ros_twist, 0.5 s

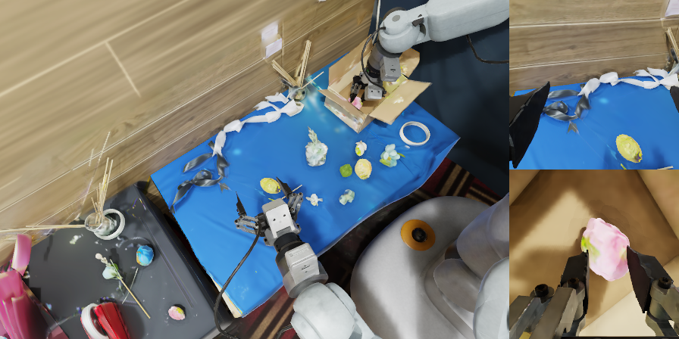R 543 -166 40, 11 9 -99, 61 78 14, 29. L 421 341 277, 93 -24 -27, -25 -97 -1, 92. Camera 192 471 897, 38 -22 -90, -61 -79 -6

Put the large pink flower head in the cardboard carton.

right_twist: {linear: {x: 0.002, y: 0.002, z: -0.014}, angular: {x: 0.00, y: 0.00, z: -0.02}}
right_gripper: {position: 0.054}
left_twist: {linear: {x: 0.000, y: 0.000, z: 0.000}, angular: {x: 0.00, y: 0.00, z: 0.00}}
left_gripper: {position: 0.092}
